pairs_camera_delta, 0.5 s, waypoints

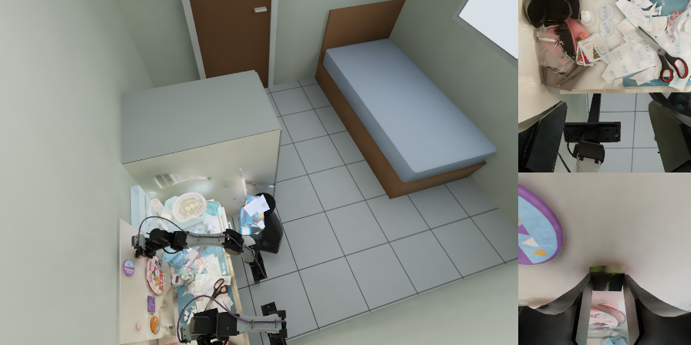R -590 397 1224, -94 34 4, -27 -82 51, 32. L -204 673 1071, -46 58 67, -26 -81 52, 87. Camera 1583, 0 -52 -85

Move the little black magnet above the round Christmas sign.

R: position x=-2 y=+0 z=+0 rotation rx=-0.1 ry=-0.4 rz=-0.3 grip=+18 | L: position x=+0 y=+0 z=+0
